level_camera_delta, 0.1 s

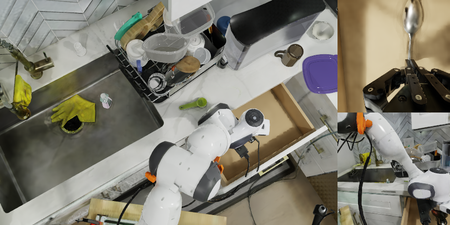R 329 1622 322, 7 100 2, -62 2 78, 7. Camera 1692, 0 97 25, 100 0 0

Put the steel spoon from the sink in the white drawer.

R507517515503497500494
